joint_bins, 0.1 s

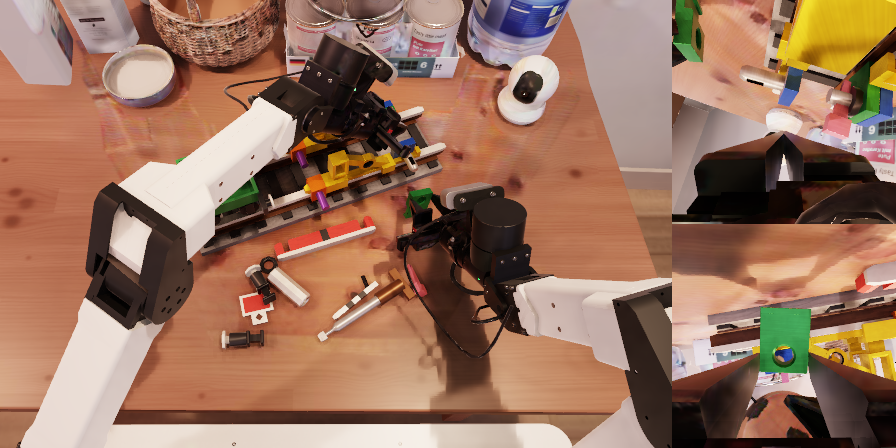R joints 15 100 34 38 -7 5, 401 -150 62, 79 39 -47, -35 92 16, 36. L joints -35 142 128 -30 25 6, 497 -109 116, 33 -70 -63, 80 56 -21, 0. Camera 3 -4 784, 45 -2 -90, 2 -100 3

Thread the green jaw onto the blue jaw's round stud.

128 132 127 137 129 124 68 128 129 128 128 128 128 0
